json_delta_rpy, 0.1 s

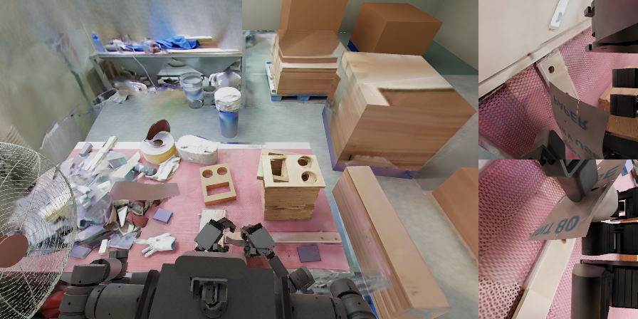R 333 -84 118, 9 48 -87, -99 -6 -14, 0, tips -61 -84 119, -59 -91 115, -31 -93 95, -6 -90 64. L 336 8 138, -1 -52 -85, 99 -13 7, 66, tips -58 74 135, -70 148 128, -49 175 130, -11 105 32. Camera -100 -66 1216, 67 3 -74, 5 -100 1

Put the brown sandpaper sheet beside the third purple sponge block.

{"left": {"position": {"x": -0.1, "y": -1.6, "z": -1.8}, "grip": 0.53}}
